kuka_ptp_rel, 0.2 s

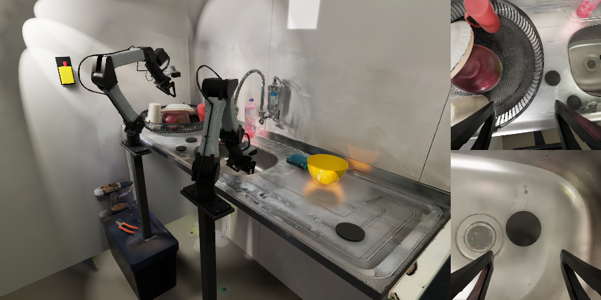R joints 33 115 46 4 13 21, 335 -140 65, 46 4 -89, 14 -99 3, 83. L joints 17 61 69 -68 11 19, 244 349 366, 51 -5 -86, -9 -100 0, 72. Camera -460 -996 664, 57 72 -39, 78 -62 0

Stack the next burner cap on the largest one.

R: PTP_REL {A1 0.14, A2 1.63, A3 1.36, A4 -0.92, A5 0.17, A6 1.54}
R: GRIP(82.9)
L: PTP_REL {A1 -0.03, A2 -0.04, A3 -0.19, A4 -0.02, A5 -0.17, A6 -0.08}
L: GRIP(72.5)
